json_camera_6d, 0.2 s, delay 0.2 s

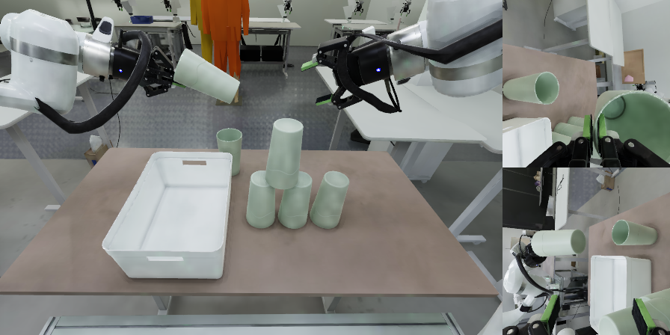R 137 -193 557, -82 14 56, 49 68 54, 83. L -191 -237 648, 86 11 51, 42 -71 -56, 6. Camera 576, 2 -78 -63
{"right": {"position": [0.137, -0.193, 0.557], "rotation": [0.310, -0.718, 0.623, 0.488, 0.683, 0.544], "gripper": 0.083}, "left": {"position": [-0.191, -0.237, 0.648], "rotation": [-0.299, -0.697, 0.652, 0.423, -0.709, -0.564], "gripper": 0.006}}

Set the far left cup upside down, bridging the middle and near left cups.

{"right": {"position": [0.101, -0.255, 0.545], "rotation": [0.342, -0.642, 0.686, 0.196, 0.762, 0.617], "gripper": 0.083}, "left": {"position": [-0.129, -0.254, 0.591], "rotation": [-0.335, -0.624, 0.706, 0.137, -0.773, -0.619], "gripper": 0.000}}
